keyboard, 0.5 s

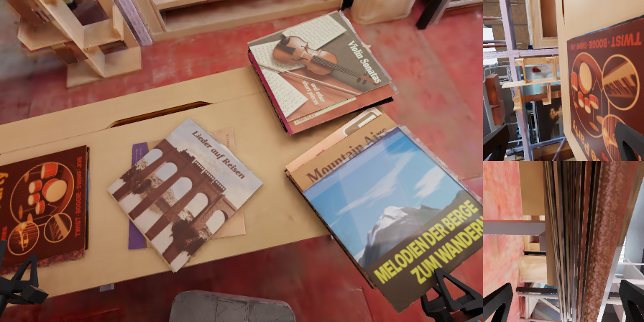R 346 702 1, -37 11 92, -3 -99 11, 90. L -584 611 51, 0 27 96, -1 96 -27, 90. Camera 725, -10 92 39, 99 10 0

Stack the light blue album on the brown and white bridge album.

R> a1 r15 w3 i4 q1 j2 x1 L> w1
